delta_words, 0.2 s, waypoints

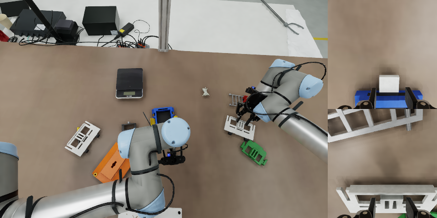R 435 696 234, -24 78 -57, 92 1 -39, 46. L 38 670 123, -2 100 8, -99 -1 -12, 44. Camera 725, 3 92 40, 100 -3 0

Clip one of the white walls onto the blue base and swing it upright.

R left 2 down 7 near 6 tipaway 0 close 1 L right 0 open 1
